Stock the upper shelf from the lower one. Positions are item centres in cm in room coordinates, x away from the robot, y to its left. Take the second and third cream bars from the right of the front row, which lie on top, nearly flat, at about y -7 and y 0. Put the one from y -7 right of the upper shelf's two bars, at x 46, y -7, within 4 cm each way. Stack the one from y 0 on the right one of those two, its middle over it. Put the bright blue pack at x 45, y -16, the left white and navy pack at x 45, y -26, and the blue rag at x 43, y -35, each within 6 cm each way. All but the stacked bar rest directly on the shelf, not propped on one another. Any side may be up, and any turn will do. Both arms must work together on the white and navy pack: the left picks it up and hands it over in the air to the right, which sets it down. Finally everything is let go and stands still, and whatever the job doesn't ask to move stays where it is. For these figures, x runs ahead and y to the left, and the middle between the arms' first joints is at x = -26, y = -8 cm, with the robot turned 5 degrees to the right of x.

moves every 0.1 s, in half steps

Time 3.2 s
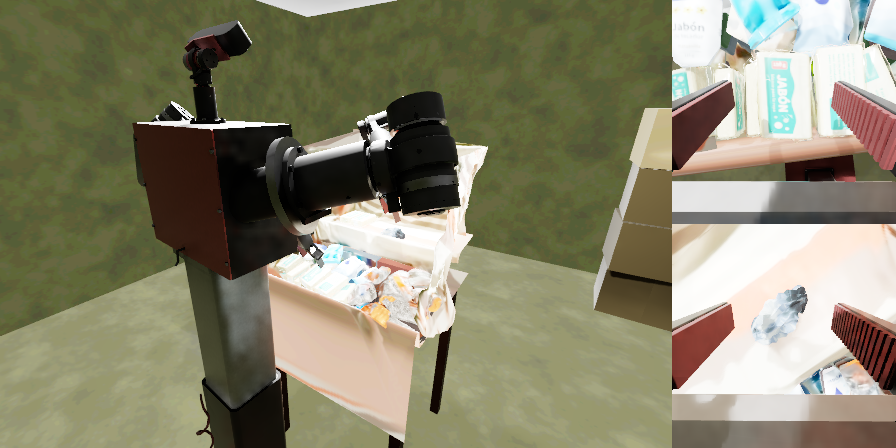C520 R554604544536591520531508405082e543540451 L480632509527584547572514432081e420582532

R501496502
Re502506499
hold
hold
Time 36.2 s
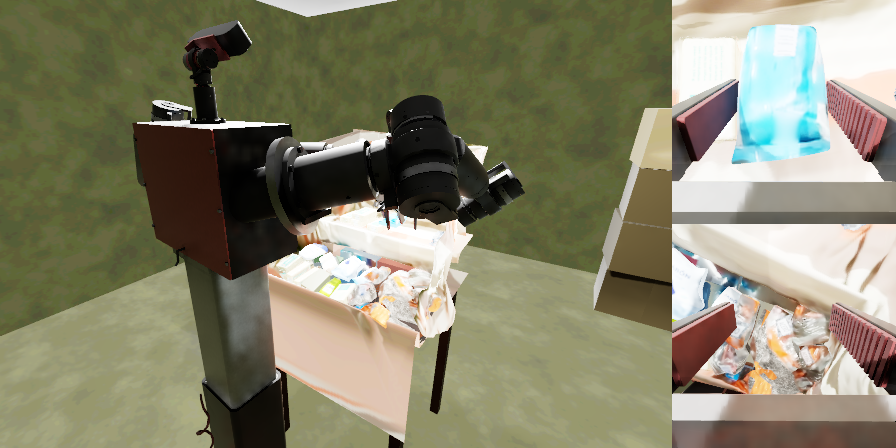C520 R555599501518596522596489473079e578557429 L560611558541584536571496430071e444545538

L516504507
L506500498
hold
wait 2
L501506502501502502500
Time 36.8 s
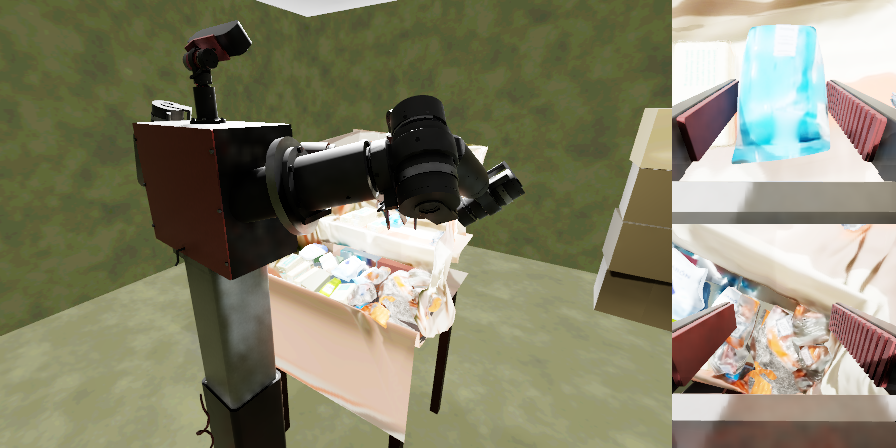C520 R555599501518596522596489473079e578557429 L561612558541584536571496429071e445544536

L504514505
L506528508
L508536509
L505536506
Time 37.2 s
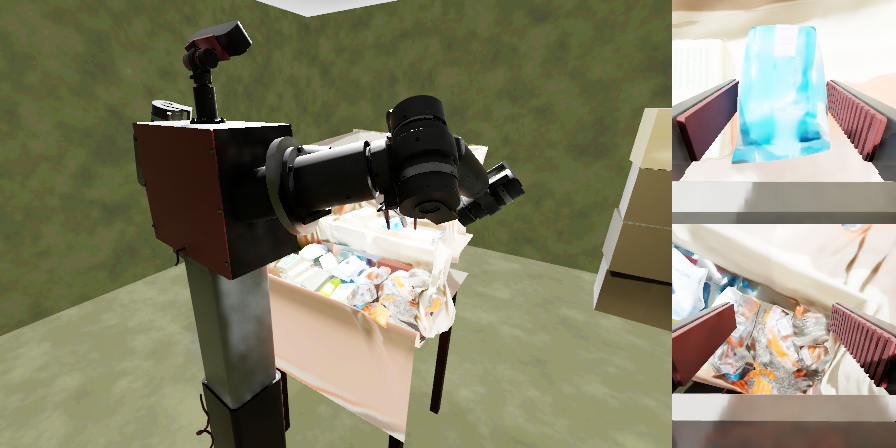C520 R555599501518596522596489473079e578557429 L563617560541584536570497429071e446545534

L503534503501500502500
L501522502
L500512500
L500506500500500500514
